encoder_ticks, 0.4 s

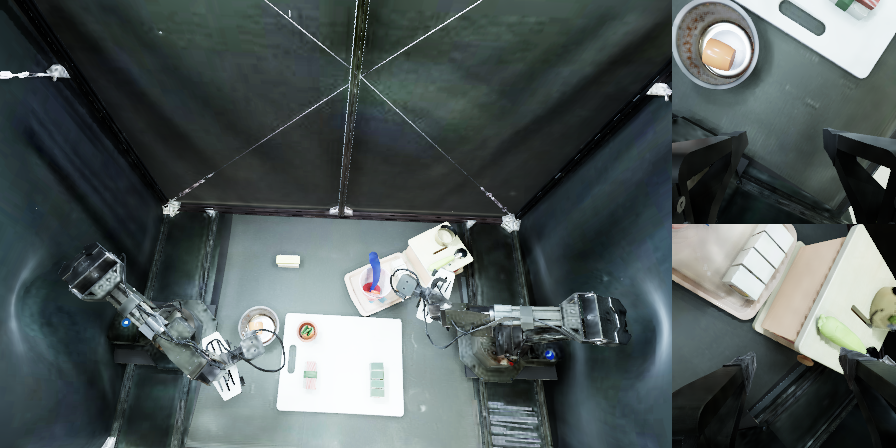R joints -6 -22 46 -40 69 34, 144 -261 151, 59 -3 -80, 74 -36 56, 61. L joints -35 -26 36 10 75 -68, -102 267 173, 9 -16 -98, -87 -49 0, 58. Camera -189 37 1257, 42 -2 -91, 3 -100 3
1984,1795,2576,1593,2835,2434,61,1650,1755,2457,2165,2904,1276,58

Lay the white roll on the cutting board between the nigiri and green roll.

2164,1918,2710,1290,2800,3222,62,1650,1755,2457,2165,2904,1276,59
